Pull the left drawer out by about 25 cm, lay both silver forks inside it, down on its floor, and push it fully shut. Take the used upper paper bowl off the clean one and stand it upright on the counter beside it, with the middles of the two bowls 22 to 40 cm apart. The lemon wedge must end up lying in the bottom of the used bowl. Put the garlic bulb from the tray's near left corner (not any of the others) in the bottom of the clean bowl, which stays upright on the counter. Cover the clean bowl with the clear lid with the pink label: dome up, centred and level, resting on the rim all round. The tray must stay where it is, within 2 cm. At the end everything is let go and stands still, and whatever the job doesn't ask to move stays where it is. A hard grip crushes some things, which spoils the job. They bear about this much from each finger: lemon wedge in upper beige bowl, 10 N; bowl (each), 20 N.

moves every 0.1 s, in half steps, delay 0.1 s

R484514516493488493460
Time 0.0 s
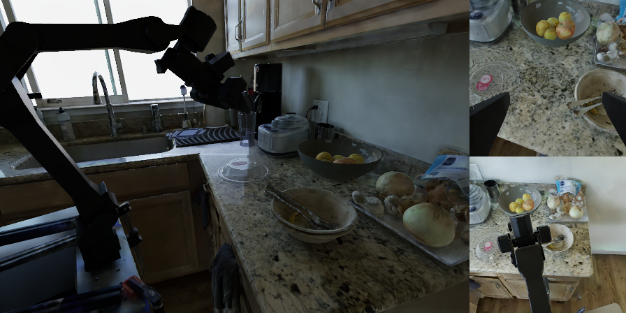C521 R504525397564564543557499418085

R470524530485474486460
R448546555472456476460
R432556568465444470460
R422566577460438466471
R422564577462436465484
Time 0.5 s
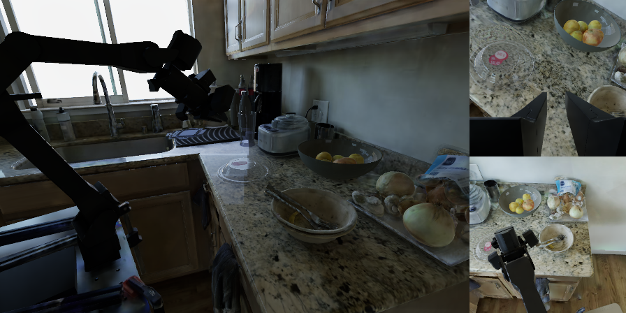C521 R492535409558563551578473444008

R422566577462436465500
R421566575462436465500
R421570580459436465500
R424572580461436464500
R429578584461438464500
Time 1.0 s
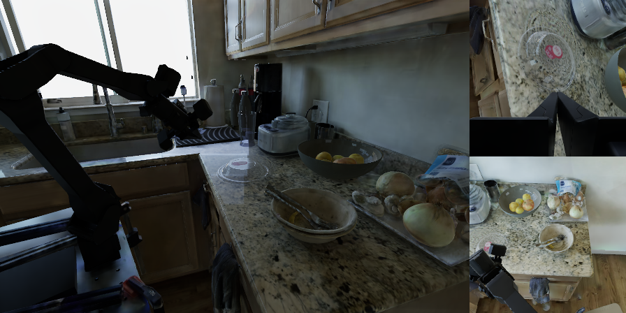C521 R472553428545567559580440507000

R434584588461438464500
R448586591464442464500
R456590592465446463500
R469596591469452465500
R478598592472454466500
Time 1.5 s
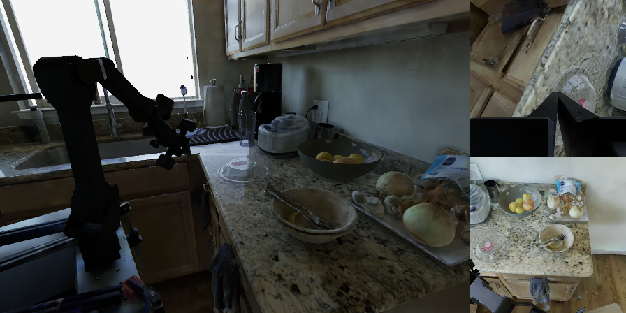C521 R458576450536574557541433562000

R492594588474462469500
R498590583478468471500
R505592586482470473500
R509598588481468472500
R512598586481470472500
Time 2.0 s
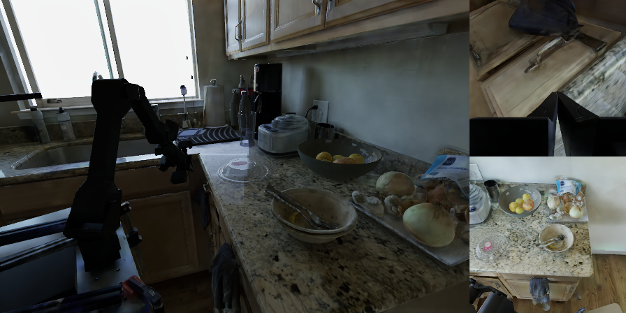C521 R456604473537577553498444583000

R510592583481470472500
R505570564487478480500
R504546548490484485500
R503522522496494493500
R501504509
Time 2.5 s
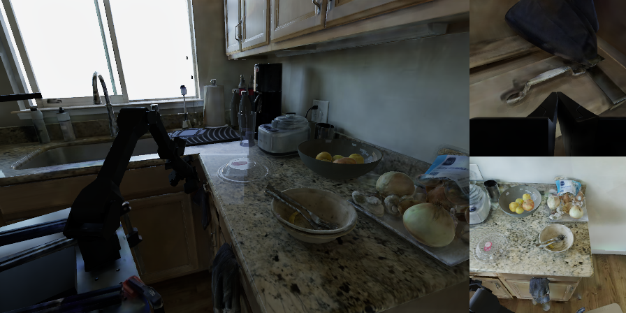C521 R458621486540577550475457587000

hold
hold
R502496503
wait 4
R509510510500494493500
R519522521498488487500
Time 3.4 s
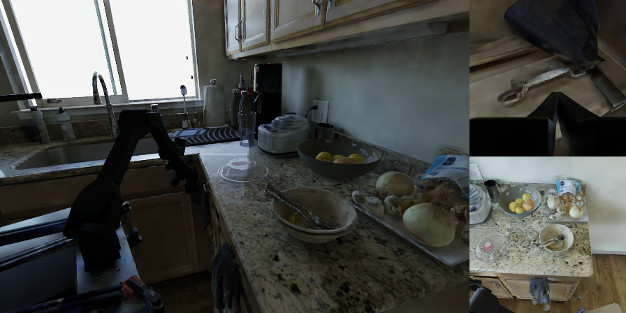C521 R458621487540576551474456586000

R527526525499486484500
R527526523500486486500
R527520518500492493500
R528516513
R520516508
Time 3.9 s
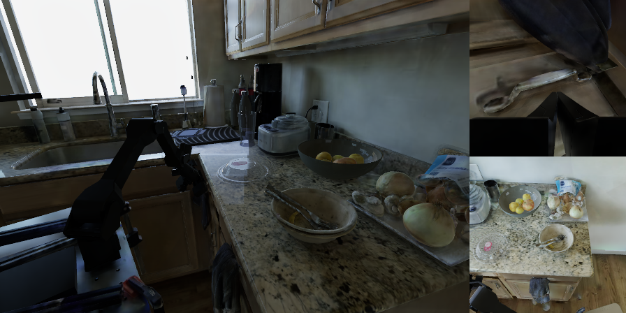C521 R465627492542573554462460583000

R512520504
R506524501
R501524502
R500514500
R502506499
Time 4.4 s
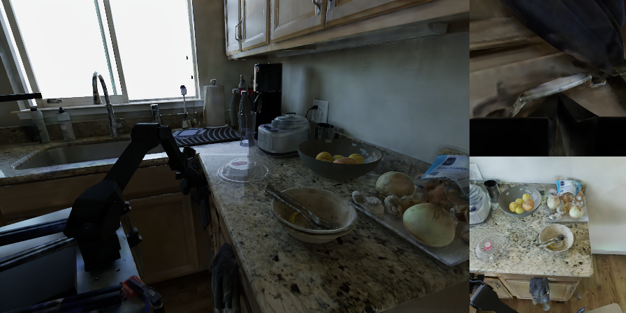C521 R467631492542572554463459583000

hold
R499504498
R497504499
R499504498
R497504499
hold
R488504496
R477504494
R459502489499498506500
R449504486498498508500
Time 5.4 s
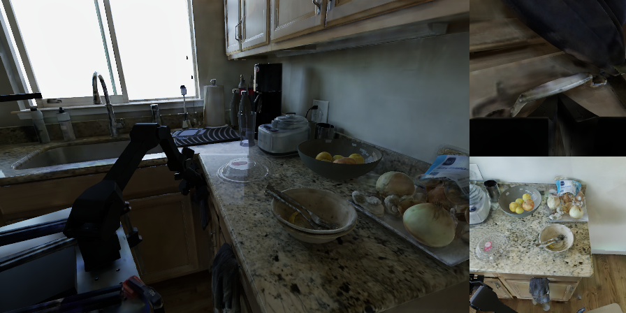C521 R465631492543572554463459583000

R429504480500498510500
R415504478498498511500
R407506473496498512500
R407502476498498511500
R407506473498498511500
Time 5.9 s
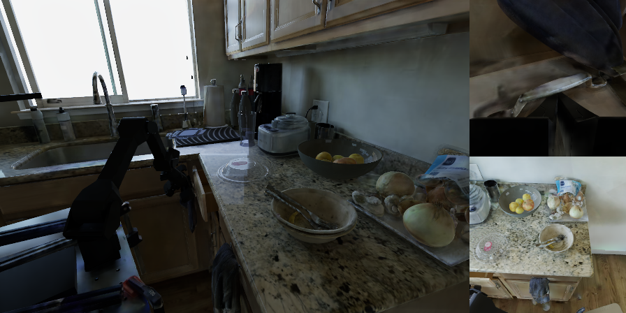C521 R447631486537576553465458584000

R407504473499498513500
R407504473499498513500
R407504473499498513500
R406502474497498514500
R407502473497498514500
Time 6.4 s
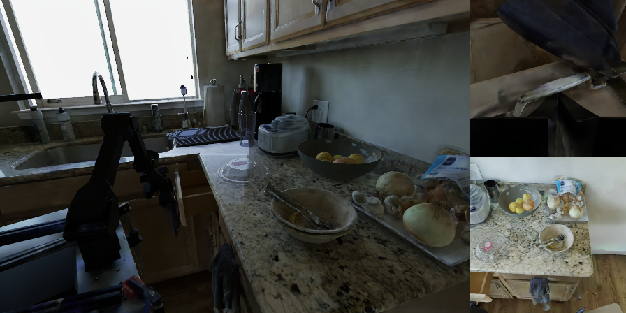C521 R424632479528580553469455584000

R414502476498498511500
R417502477500496510500
R437502482498498508500
R452502486498500508500
R475498495
